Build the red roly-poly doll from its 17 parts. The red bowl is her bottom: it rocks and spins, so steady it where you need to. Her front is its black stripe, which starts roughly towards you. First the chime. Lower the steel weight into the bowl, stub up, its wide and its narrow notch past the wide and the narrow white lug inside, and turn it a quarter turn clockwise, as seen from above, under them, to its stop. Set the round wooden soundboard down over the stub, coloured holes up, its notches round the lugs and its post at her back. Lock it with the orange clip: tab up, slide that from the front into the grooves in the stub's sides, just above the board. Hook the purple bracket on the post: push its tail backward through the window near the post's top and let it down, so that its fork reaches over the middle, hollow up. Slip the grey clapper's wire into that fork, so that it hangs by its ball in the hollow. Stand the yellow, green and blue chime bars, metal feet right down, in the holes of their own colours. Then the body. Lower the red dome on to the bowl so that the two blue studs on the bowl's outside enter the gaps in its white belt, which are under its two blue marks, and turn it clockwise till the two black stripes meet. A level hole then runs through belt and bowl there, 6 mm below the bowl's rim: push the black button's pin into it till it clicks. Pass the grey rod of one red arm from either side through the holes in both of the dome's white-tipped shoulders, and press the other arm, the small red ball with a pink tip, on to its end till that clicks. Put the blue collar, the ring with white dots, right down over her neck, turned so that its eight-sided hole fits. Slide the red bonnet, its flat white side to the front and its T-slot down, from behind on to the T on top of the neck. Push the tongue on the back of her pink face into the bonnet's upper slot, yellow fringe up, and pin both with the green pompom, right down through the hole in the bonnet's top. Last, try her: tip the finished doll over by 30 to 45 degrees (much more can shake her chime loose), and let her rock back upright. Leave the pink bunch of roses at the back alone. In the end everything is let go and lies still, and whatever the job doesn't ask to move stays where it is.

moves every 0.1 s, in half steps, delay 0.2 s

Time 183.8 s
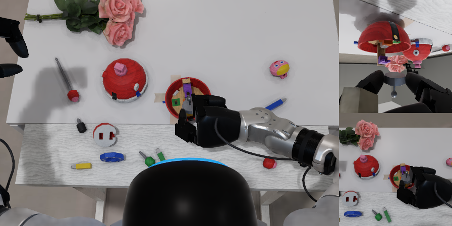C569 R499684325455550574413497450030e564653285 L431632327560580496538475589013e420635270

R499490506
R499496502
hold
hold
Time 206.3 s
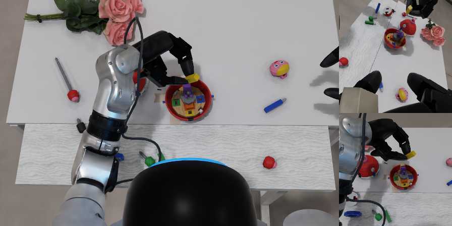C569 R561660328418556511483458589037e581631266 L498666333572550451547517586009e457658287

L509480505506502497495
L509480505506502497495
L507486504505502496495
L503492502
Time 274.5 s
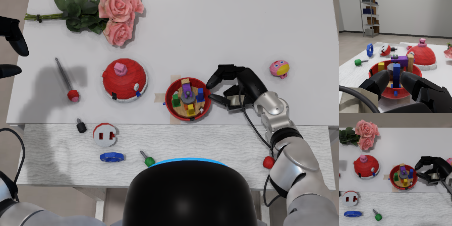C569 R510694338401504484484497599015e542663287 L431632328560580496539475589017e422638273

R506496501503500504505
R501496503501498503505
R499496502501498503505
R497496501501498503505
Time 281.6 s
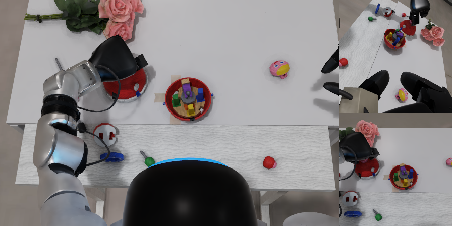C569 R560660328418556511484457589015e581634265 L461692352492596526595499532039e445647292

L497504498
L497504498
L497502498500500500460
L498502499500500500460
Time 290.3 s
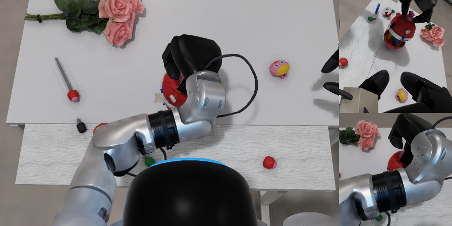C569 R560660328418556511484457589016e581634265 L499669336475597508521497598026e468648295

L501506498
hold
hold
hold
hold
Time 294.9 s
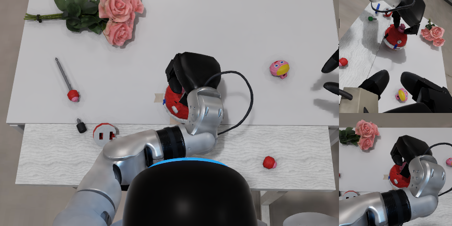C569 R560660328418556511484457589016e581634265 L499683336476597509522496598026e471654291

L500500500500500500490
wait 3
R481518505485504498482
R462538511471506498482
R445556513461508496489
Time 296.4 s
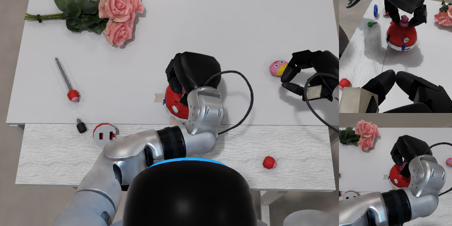C569 R545675332419558497492493599000e578638272 L499683336476597509522496598026e471654291

R455556511473506494500
R452558512472506493500
R452554512473506494500
R454552513471508495500
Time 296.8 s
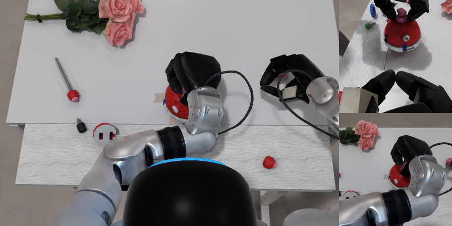C569 R535685334419558490494509599000e574643278 L499683336476597509522496598026e471654291

R457548511472508496500
R460544510474506497500
R478528506483502497500
R481520505483502497500
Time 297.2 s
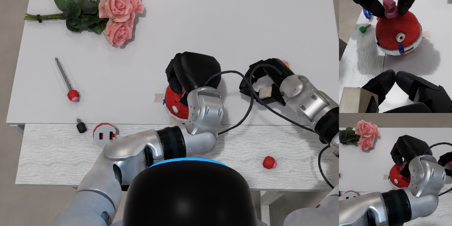C569 R527693336420557484498526597000e566648285 L499683336476597509522496598026e471654291

R481516505483502497500
R473518503481502496500
R482516504484502496500
R486512501488500498500
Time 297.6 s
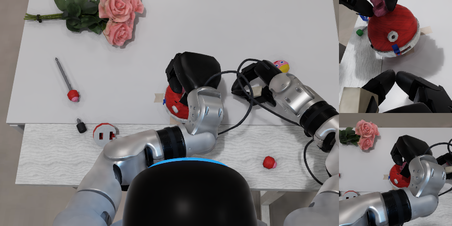C569 R523698337420556480501536593000e561650289 L499683336476597509522496598026e471654291

R486510501485500498500
R484510500481502496500
R482510499479502497500
R487508499481502496500
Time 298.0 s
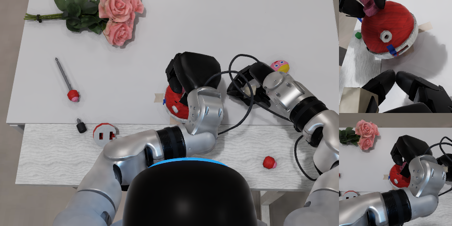C569 R521700338419554476504545589000e557650292 L499683336476597509522496598026e471654291

R491504500489500496500
R496500500495498497500
R496498500
R493498501
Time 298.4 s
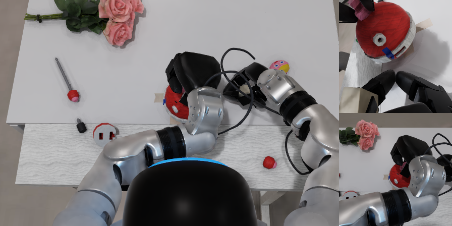C569 R519702338419552473507553584000e552650294 L499683336476597509522496598026e471654291

R493496501
R493496501
R496498500
hold
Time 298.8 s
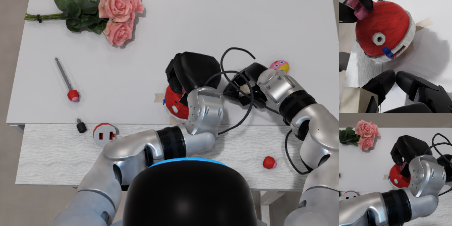C569 R519702338419552473507554584000e552650294 L499683336476597509522496598026e471654291

hold
hold
hold
hold
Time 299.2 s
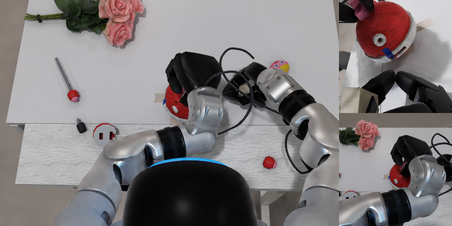C569 R519701337420553472506554584000e552650294 L499683336476597509522496598026e471654291

hold
R491502500
R483502497
R482504499501502498500
R485504498
R485502498
R488502498
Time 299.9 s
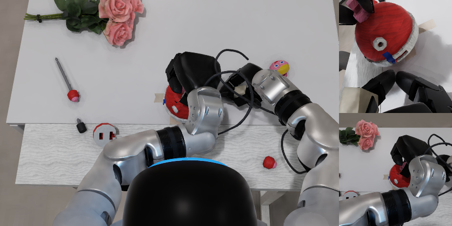C569 R516702337420554472505553585000e551650294 L499683336476597509522496598026e471654291

R488504498
R488504498499504502500 L499502502
R492504498
R496502500
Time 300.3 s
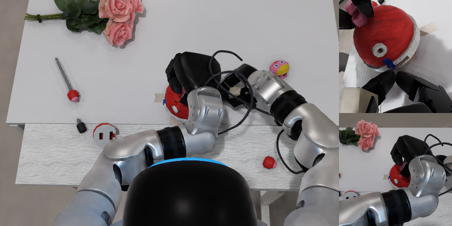C569 R514702337421554472506553585000e550651295 L499683336476597509522496598026e471654291

hold
hold
hold
L501502498500510500490
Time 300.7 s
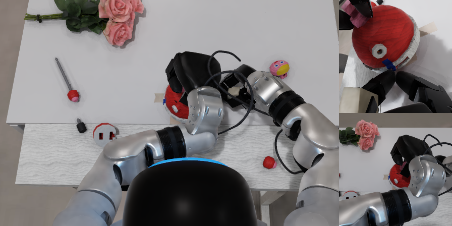C569 R514702337420554473507553585000e549651295 L499683336476597510522496597026e471654291

R497502501499498502500 L499502497500520500490
L503502495498528499490
L505502496497532501490
R503498504503496499500 L507502495497532501490
R503498504 L507502495497532501490
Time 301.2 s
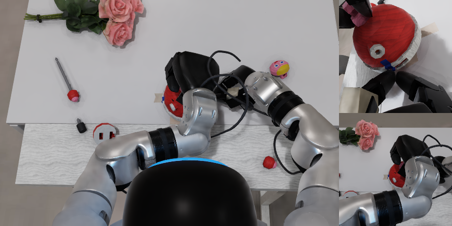C569 R513703337419552472506554584000e549651295 L499683336477596513532495595026e467655291

R502498505503496499500 L506502494497532498490
R502498505 L506502494497532498490
R503498506501496498500 L507502492497532498490
R503500504 L508502493497530498490
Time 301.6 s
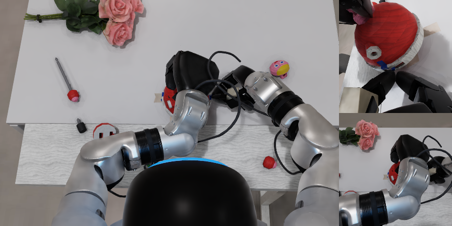C569 R513703337420552471504554584000e549651295 L498683337479596518548494587026e460655291

R501500503500496500500 L507500492497530498490
L507500492497530498490
R499500502500496500500 L506500494497532498490
L506500494497532498490
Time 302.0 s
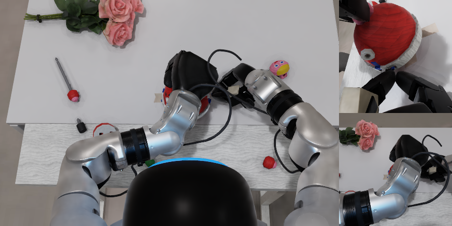C569 R513703337420553470504553585000e548651295 L498683336482596522563494577026e455654290

R501500503501496498500 L508500493497532498490
R501500503 L509500491495532497490
L509500491495522497490
R500504496 L509500491494512499490
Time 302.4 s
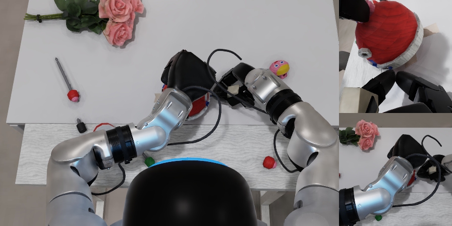C569 R513702338421553469502553585000e547651295 L498683337485596525575495565026e450653290

R503504495 L507500492494504499490
R502504497 L507500492
L506500494
L506500494
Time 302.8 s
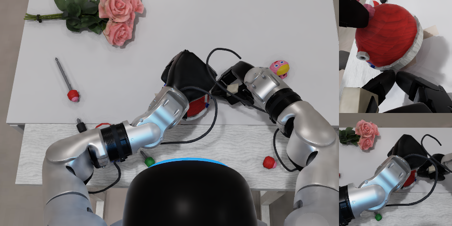C569 R513702338421553469502552585000e547650296 L498683336486596526579495561026e448652290

L506500494
L505500496
hold
hold
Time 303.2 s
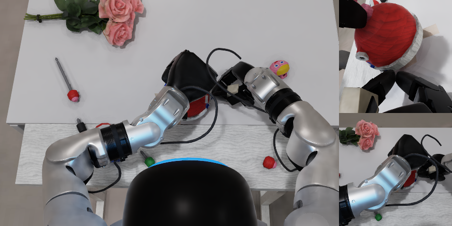C569 R513702338422553468502553585000e547650296 L499683336487596524580496560026e448652290

hold
R510498503
R520496505
R533492507 L499500502
R538488510 L497498501
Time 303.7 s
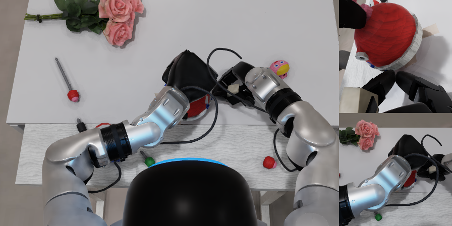C569 R514702338421553468501553585000e547650296 L499683336487596524580496560026e448652290

R531490510
R518492508 L499496497
R509496505 L497494496499502497490
R504496505 L496494495
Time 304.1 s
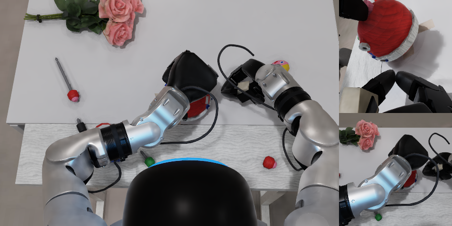C569 R519701339421553468501554584000e549650296 L499683335487596523580496560026e448652290

R503496504 L494494494497502496490
R503496504 L493494496
R503496504 L493494496498500495490
R501496503 L492496498
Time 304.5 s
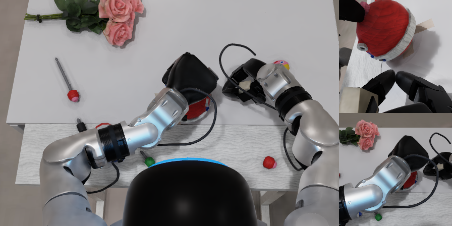C569 R519701339421553468501553584000e549649296 L499682334489597521582497558026e447651290

R502498501 L492494498500500496490
L494494499500500496490
L492496498500500496490
L492498498500500496490
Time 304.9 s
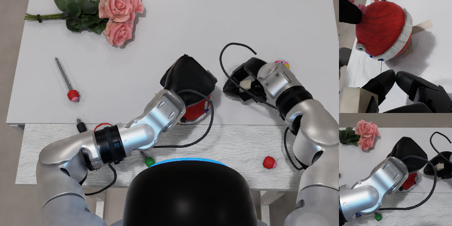C569 R520701339421553468502553585000e549649296 L499682332491598520582496557025e446652289

L492498498500500496490
L495498502
L495500504
L495502504
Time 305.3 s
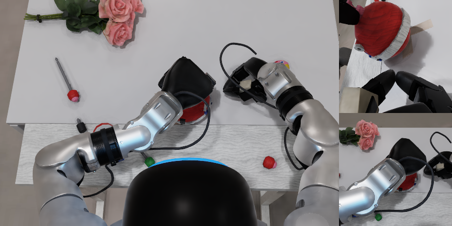C569 R520701339421553468502553585000e549649296 L498682331494598518583495556025e444652288

L494504506
L494504506
L494504506
L493502505
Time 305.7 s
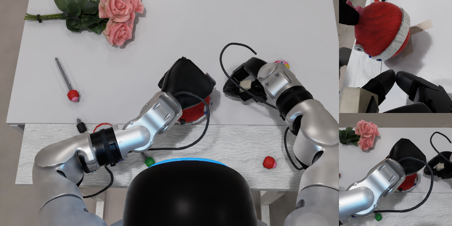C569 R520701339421553468502553585000e549649296 L498682331494598518583494555025e444652288

L494502503
L494502503
L493502505
L494502503
L494504503
L494500503
L494498503
L494496503
L494494503
L494492503
L495490504
L495490504
L495490504
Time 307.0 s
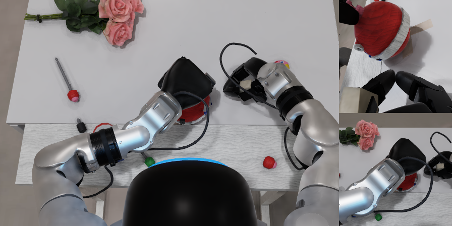C569 R520701339422553468502553585000e549649296 L498682331494598518583494556025e444652288

L497488505
L498488508
L498488508
L498488508
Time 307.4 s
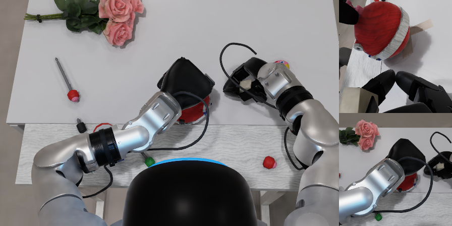C569 R520701339422553468502553585000e549649296 L498682330494598517583496556025e444652288

L498488508
L499488506
L501490507
L501490507
L501490507
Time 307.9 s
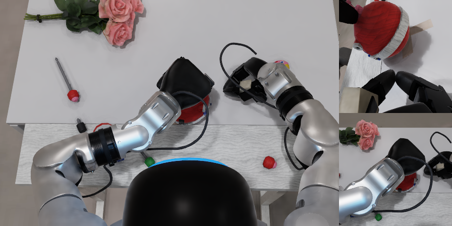C569 R520701339422553468502553585000e549649296 L497682330494598516583496556025e444651288

L502492505
L502492505
L503492504
L503496502
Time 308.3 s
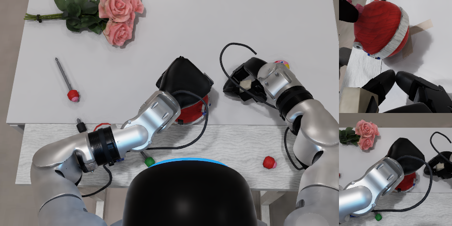C569 R520701339422553468502553585000e549649296 L497682331493598517582496557025e443651288

L502500501500502500482
L499506497496500503490
L498508495
L496508495
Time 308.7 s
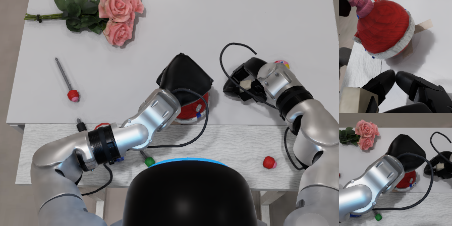C569 R520701339422553468502553585000e549649296 L498680332495598520582493556001e444651289

L497506496
L499506497
L499506497
L498504499
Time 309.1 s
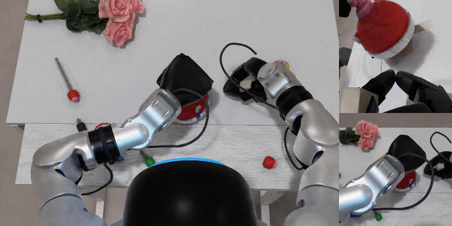C569 R520701339422553468502553585000e549649296 L498680331494598519582494556000e444651289

hold
hold
hold
hold
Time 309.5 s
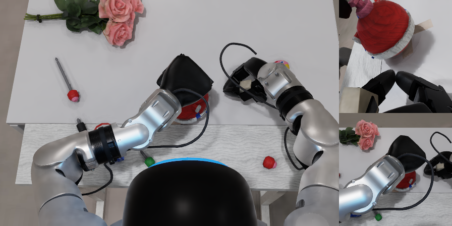C569 R520701339422553468502553585000e550649295 L498681331494598518582495557000e443651289

R506494501512496502500 L478484486498502499535
R511488501524494502500 L458466472497504498535
R509486500526494503500 L462460470497506498531
R505478496525494505500 L461476476496510495520
R512474495524494506500 L448498482494510494513
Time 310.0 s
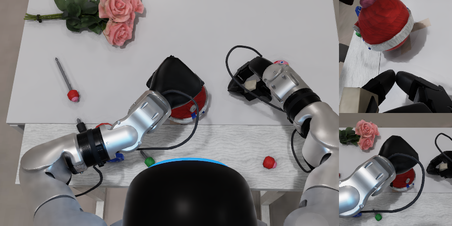C569 R522700340422556472501546589000e553649294 L492678329492598516582497557017e438649286

R519468495527494506500 L428510490494508494509
R505478496519494506500 L461502492497508494507
R512470495519494506500 L462504495498508495506
R523462492522496505500 L451512498498508495505
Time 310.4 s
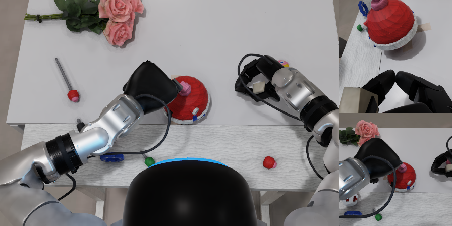C569 R526697339422559477498534594000e561648290 L481679326493599512584499555027e429644281

R538452489528496504500 L426520497495506497505
R516466493520494505500 L455512498496506495505
R518462492522494505500 L455514498496506495505
R528456491524494506500 L446520498497506494500
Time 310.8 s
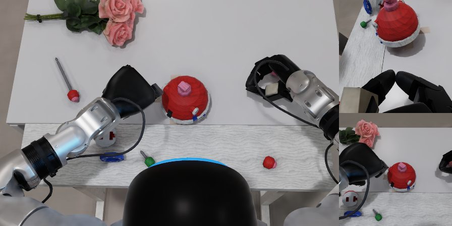C569 R531691337422560483495522597000e568645285 L471682325495599510586499552029e424640276

R546444487529496505500 L423528498495506497500
R524458493520496505500 L450516499497504496500
R524456493520494505500 L451520498495504497500
R530454492523494504500 L443528496493504496500
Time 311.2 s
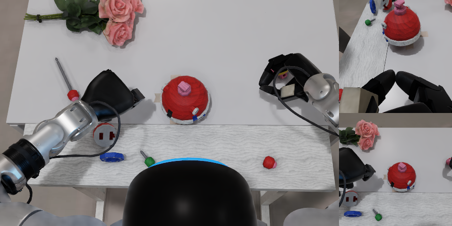C569 R538685335421561488493510599000e574642279 L461685325496600508587499548029e422637273

R548444488530494503500 L423536494492504498500
R527458492523494504500 L444526494494502499500
R526458494523494504500 L446530495496504500500
R530456492523494504500 L440538496494504499500
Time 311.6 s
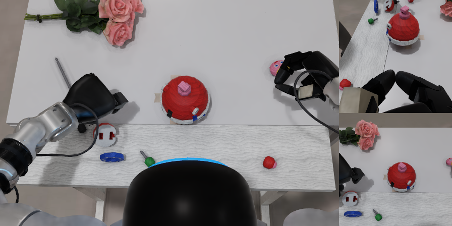C569 R544678333421561494490498600000e577638274 L452690325499600505589499546029e421637272

R544450488528496504500 L427548496493504501500
R529462493521498503500 L446532495493502501500
R531462494523498504500 L469516494
R533460493526498503500 L487502495
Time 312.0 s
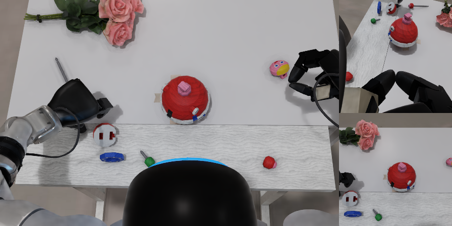C569 R549672331420560498487485598000e580635270 L443696324499600503590499544029e423639274

R541456493528498504500 L497500498
R529464498520498505500
R524470498519498504500 L496500500
R523474497517500503500 L496500500
